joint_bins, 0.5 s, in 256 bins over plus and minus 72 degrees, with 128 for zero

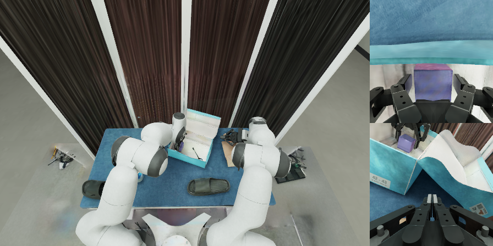R joints -12 49 -10 -92 77 104 151, 674 -289 80, 27 85 -46, 92 -9 37, 1. L joints -24 40 4 -102 -4 142 -135, 615 27 34, 0 0 -100, 95 -30 -1, 66. Camera -67 -31 1136, 63 2 -78, 5 -100 2

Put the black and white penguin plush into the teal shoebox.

128 128 128 128 128 128 128 1 127 113 130 126 129 115 128 203
